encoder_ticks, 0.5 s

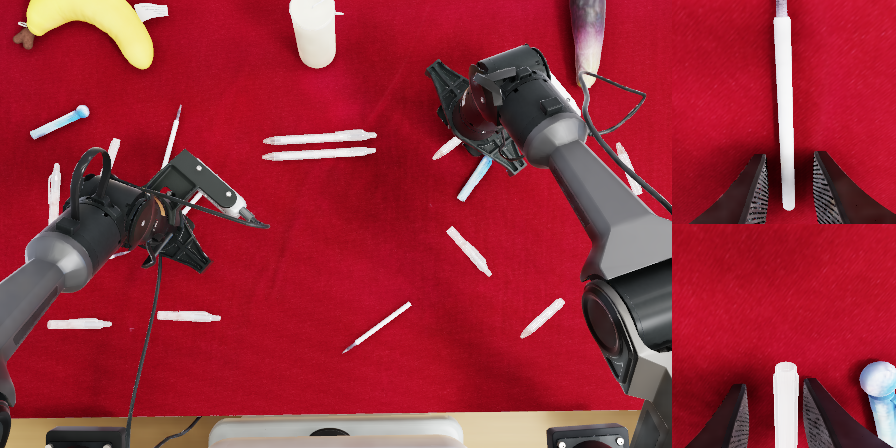R joints 15 134 -93 -3 54 72, 418 -175 15, -1 1 -100, -79 -61 1, 26. L joints -18 116 -56 3 36 21, 299 208 15, -2 1 -100, -67 -75 1, 21. Camera 257 -10 853, 5 0 -100, -2 -100 -1
2223,3577,985,2018,2668,2863,26,1844,3364,1414,2083,2462,2282,21

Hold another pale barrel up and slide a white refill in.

2222,3573,1000,2016,2661,2863,23,1845,3364,1414,2082,2461,2282,19
